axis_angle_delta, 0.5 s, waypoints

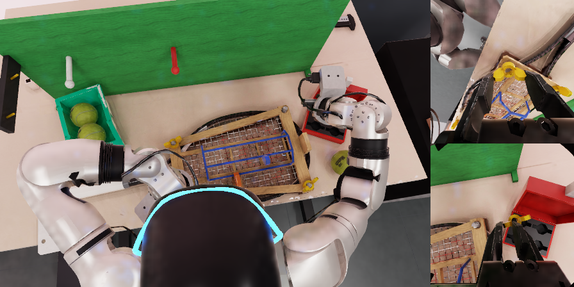R 334 -286 81, 54 -6 -84, -12 -99 -1, 16. L 148 67 75, 1 0 -100, 81 58 1, 45. Camera 59 -4 692, 31 -4 -95, -11 -99 0

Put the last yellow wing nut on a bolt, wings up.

right position: -0.6 0.9 0.3; rotation: -0.01 0.04 1.00 23.2; gripper: 0.0
left position: 0.0 0.0 0.0; rotation: 0.42 0.67 0.62 0.1; gripper: 0.0
